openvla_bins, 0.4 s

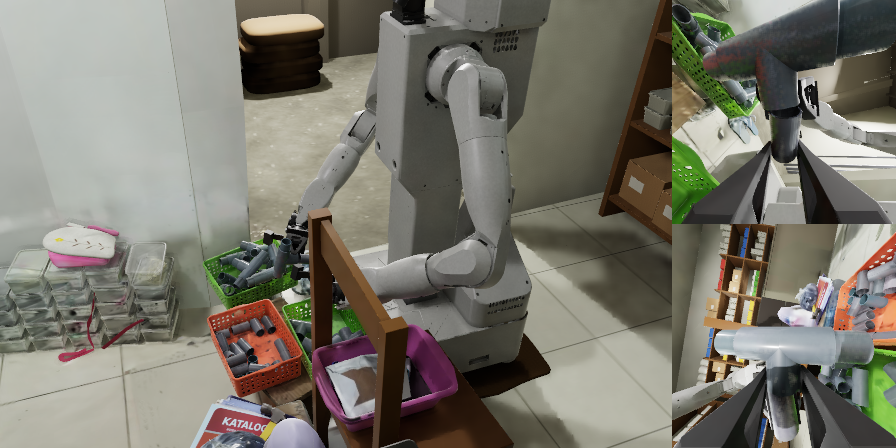R -133 103 1893, -5 49 -87, -18 85 49, 38. L -71 114 1897, -41 -39 83, 25 -92 -31, 29. Base. Camera 1411, 0 -83 -56

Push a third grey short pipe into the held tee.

128 129 129 128 127 128 0 118 128 134 129 131 128 0 128 128 128
